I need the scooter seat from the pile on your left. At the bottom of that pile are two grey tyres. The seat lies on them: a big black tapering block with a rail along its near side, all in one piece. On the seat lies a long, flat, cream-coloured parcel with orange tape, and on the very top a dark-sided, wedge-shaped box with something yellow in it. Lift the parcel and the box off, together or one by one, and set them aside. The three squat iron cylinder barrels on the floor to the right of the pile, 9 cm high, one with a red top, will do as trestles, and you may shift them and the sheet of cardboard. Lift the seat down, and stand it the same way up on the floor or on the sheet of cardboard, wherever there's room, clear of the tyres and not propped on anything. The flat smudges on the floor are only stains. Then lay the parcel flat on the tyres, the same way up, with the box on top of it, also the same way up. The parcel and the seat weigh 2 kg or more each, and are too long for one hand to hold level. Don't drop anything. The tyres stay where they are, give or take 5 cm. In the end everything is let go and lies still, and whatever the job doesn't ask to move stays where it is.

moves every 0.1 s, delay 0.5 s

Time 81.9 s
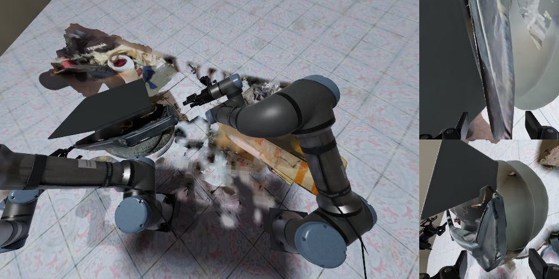C567 R452678382410542488535585539075 L303682317516543589493590458070

R487505506500498500500 L489503500501499500500
R488504505 L491502500
R489504505 L492502500
R490504504499498500500 L492502500501499500500
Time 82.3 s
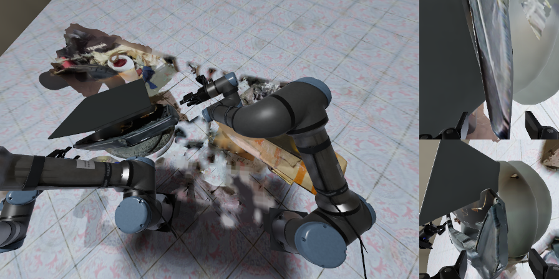C567 R448679384410542486534585540075 L300683317516541590493591459070

R491504504 L493502500
R492504503 L493502500
R492504503 L494502500
R493504503 L495502500501499499500
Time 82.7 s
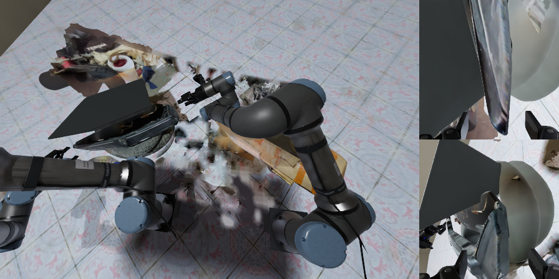C567 R445679386410542485533585540075 L297683317515540590493591460070

R493504503 L495502500
R494503502 L496501500
R495503502500499499500 L496501500
R495503502 L497501500
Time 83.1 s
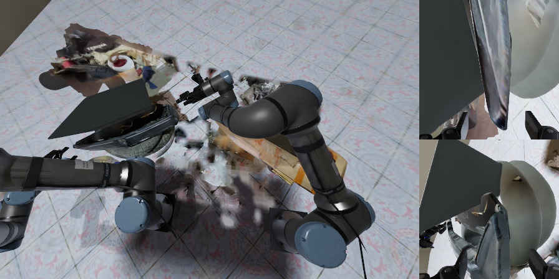C567 R443679387411542484532586540075 L295684317514540591493592461070

R496504502 L497501500
R496504502 L497502500
R496504502 L497502500
R496504502 L497502500501500500500
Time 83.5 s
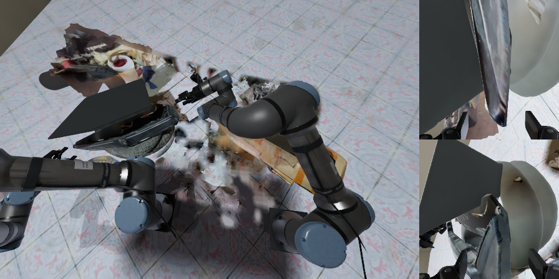C567 R441680387411541483532586540075 L293684317514539591494592461070

R495504502 L498501500
R495504502 L498501500
R495503502500499500500 L498501500
R496503502 L497501500
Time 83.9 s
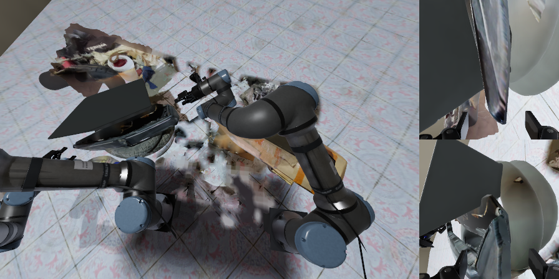C567 R440680388411542483532585541075 L293684317514539591494592461070

R497503501 L498501500
R498503500 L498501500
R498503500
R499503500
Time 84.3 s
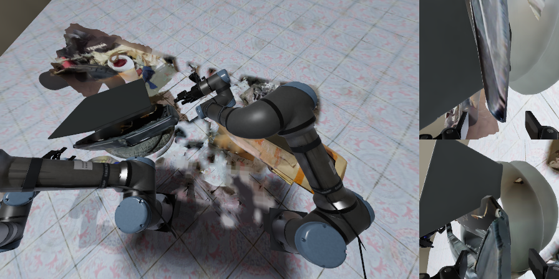C567 R439680388411542483532585541075 L292684317514539591493592462070

R499503500
R499502500
hold
hold
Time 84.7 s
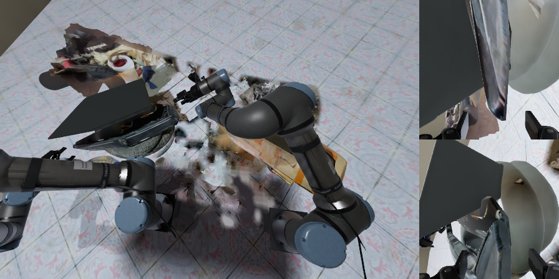C567 R439680388411542482532585541075 L291684317514538591493592462070

hold
hold
hold
R495502499 L501502505
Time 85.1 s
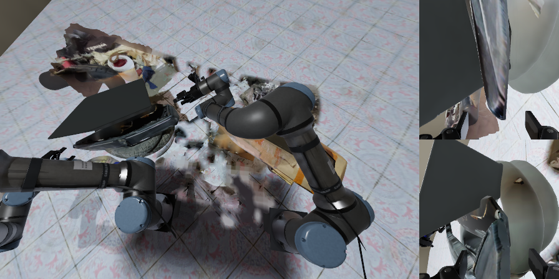C567 R438681388411542482532585541075 L291684317514538591494592462070

R490504497 L502505511
R485506496 L503507516
R482508495 L505509519
R480508495 L505509521
R479509495 L505509522
R478509495 L505509522
R478509495 L505510522
R482507496 L504508518501500499500
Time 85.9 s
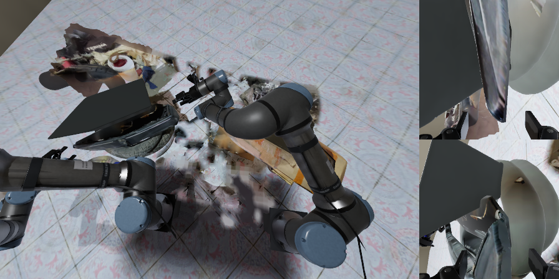C567 R436682388411542482532585541075 L292685320514538591494592462070

R483507496 L504508518
R482508496 L504508519
R481509496 L504508520
R479510496 L504509521
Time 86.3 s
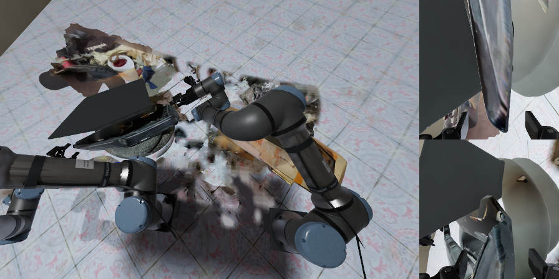C567 R431684386411542482532585541075 L292687325514538591494592462070

R479510496 L504509522
R483508497 L504507517
R489505498500500500460 L503505512500500500460
R493503499500500500460 L502503507500500500460
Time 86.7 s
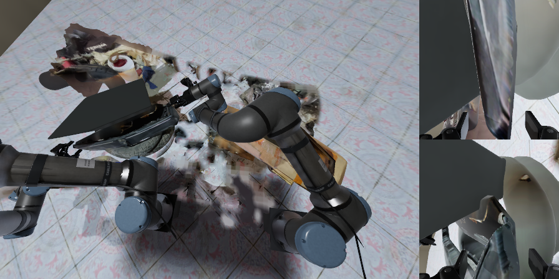C567 R426686385411542482532585541075 L293690330514538592494593463070

R497501500500500500460 L501502503500500500460
L501501502
R499500500500500500460 L501500501500500500460
R499499500500500500460 L501500501500500500460
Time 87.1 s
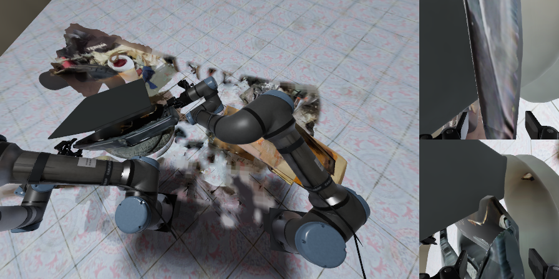C567 R422688384411542482532585541075 L294691334514538592494593463070

R499499500501500500460 L501500501500500500460
R499499500501500500460 L501499501500500500460
L501499501500500500460
hold
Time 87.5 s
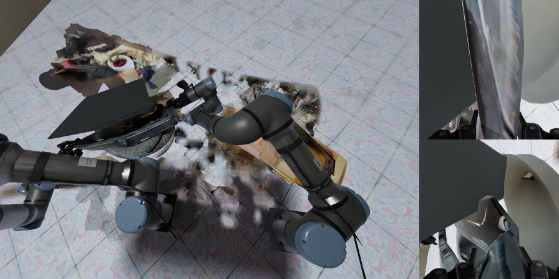C567 R421689384411542482532585541052 L294692335514538592494593463040

hold
hold
hold
R499493499 L501493500
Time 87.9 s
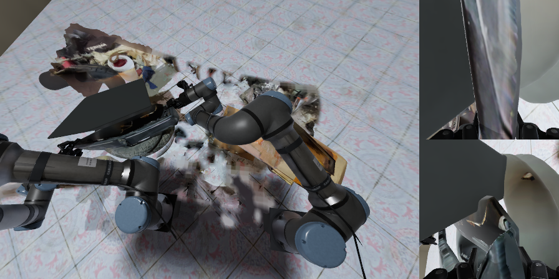C567 R421689384411542482532585541051 L294692335514538592494593463040

R499487499 L501487500
R499481499 L501481500
R499475499 L501477500
R499471499 L500474501
R499469499 L500473501
R499469499 L500473501
R499469499 L500472501
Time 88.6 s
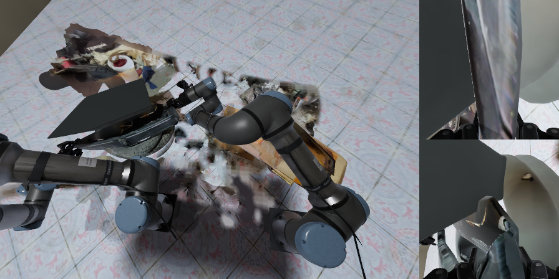C567 R421688384411543483533585541051 L294691335514538591494593463040

R499473499 L500477501
R499474499 L500477500
R499474499 L500478500
R499479499 L500482500
